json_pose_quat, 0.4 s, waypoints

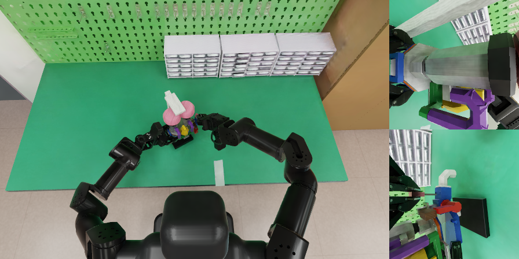R 624 -27 197, 61 49 -63, -50 85 17, 8. L 574 94 129, 50 -77 -41, -86 -51 -8, 56. Camera 28 -7 1248, 45 0 -89, 0 -100 0
{"right": {"position": [0.624, -0.027, 0.197], "rotation": [0.388, -0.202, 0.879, 0.189], "gripper": 0.008}, "left": {"position": [0.574, 0.094, 0.129], "rotation": [0.239, 0.718, -0.433, 0.490], "gripper": 0.056}}

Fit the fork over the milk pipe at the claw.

{"right": {"position": [0.625, -0.031, 0.194], "rotation": [0.388, -0.203, 0.880, 0.184], "gripper": 0.000}, "left": {"rotation": [0.238, 0.718, -0.433, 0.490], "gripper": 0.043}}
